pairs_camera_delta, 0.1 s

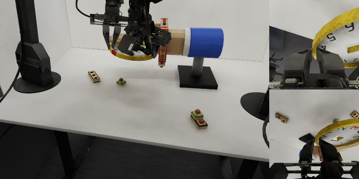R 58 -126 728, 21 57 80, -79 -38 48, 15. L -83 -159 754, -3 100 2, 98 2 17, 6. Camera 476, 0 -86 -52

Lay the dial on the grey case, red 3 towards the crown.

R: position x=+0 y=+1 z=+0 rotation rx=+0.0 ry=+0.1 rz=-0.1 grip=-15 | L: position x=+0 y=+0 z=+1 grip=-6
